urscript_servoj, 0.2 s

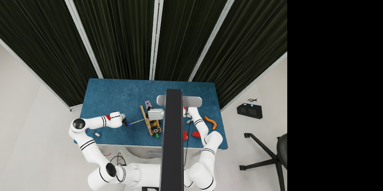R joints 51 -102 72 -49 -41 -66 -148, 439 6 168, 54 23 -81, -38 92 1, 43, tips -9 71 133, -8 135 140, -15 90 84, -33 89 79, -52 94 76. L joints -58 -67 -36 -101 -69 57 88, 345 185 118, -47 -47 -75, 72 29 -63, 19, tips -7 71 134, -5 115 141, 5 84 86, 23 85 82, 42 91 79. Camera -11 51 1268, 48 1 -88, 4 -100 1
servoj([0.8977, -1.7886, 1.2636, -0.8533, -0.7098, -1.1592, -2.5755]) # right
rq_move(149) # right
set_thumb([-0.009, 0.071, 0.133]) # right
set_index([-0.008, 0.135, 0.140]) # right
set_middle([-0.015, 0.090, 0.084]) # right
set_ring([-0.033, 0.089, 0.079]) # right
set_little([-0.052, 0.094, 0.076]) # right
servoj([-1.0127, -1.1774, -0.6313, -1.7624, -1.2040, 0.9919, 1.5383]) # left
rq_move(209) # left
set_thumb([-0.007, 0.071, 0.134]) # left
set_index([-0.005, 0.115, 0.141]) # left
set_middle([0.005, 0.084, 0.086]) # left
set_ring([0.023, 0.085, 0.082]) # left
set_little([0.042, 0.091, 0.079]) # left

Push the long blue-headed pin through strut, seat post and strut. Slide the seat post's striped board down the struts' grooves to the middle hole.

rq_move(255) # right
set_index([-0.008, 0.134, 0.140]) # right
servoj([-1.0309, -1.1938, -0.6343, -1.7398, -1.2134, 0.9944, 1.5415]) # left
rq_move(255) # left
set_middle([0.006, 0.084, 0.087]) # left
